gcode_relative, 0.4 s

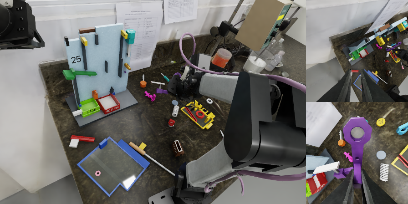R 348 -361 122, 65 -7 -76, -51 -78 -36, 12. L 384 57 341, 46 -43 -78, -32 -90 30, 17. Camera -34 6 597, 54 -41 -74, -41 -89 20

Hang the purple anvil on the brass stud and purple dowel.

T1 G91 G1 X1.0 Y36.1 Z1.7 A-9.8 B-6.2 C11.7 S0.0
T2 G91 G1 X0.0 Y0.0 Z0.0 A0.0 B0.0 C0.0 S16.2
